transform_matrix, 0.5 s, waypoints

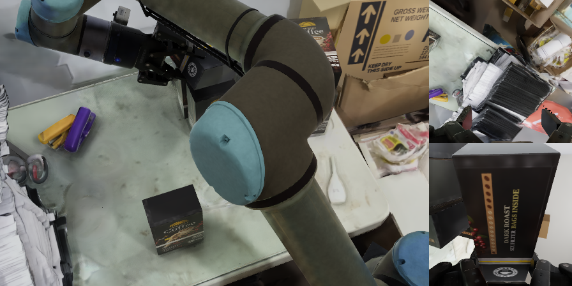R 533 -282 259, -75 -55 -38, -24 -31 92, 60. L 374 271 428, 51 0 -86, -1 100 -1, 88. Camera 137 195 1007, 30 -41 -86, -81 -59 0
right matrix: 0.621 -0.236 -0.748 0.533 -0.777 -0.314 -0.546 -0.282 -0.106 0.920 -0.378 0.259; gripper: 0.060
left matrix: -0.859 -0.010 0.512 0.374 -0.014 1.000 -0.003 0.271 -0.512 -0.009 -0.859 0.428; gripper: 0.088

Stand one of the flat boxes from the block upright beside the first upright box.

right matrix: 0.185 -0.603 -0.776 0.449 -0.944 0.109 -0.310 -0.230 0.272 0.790 -0.550 0.280
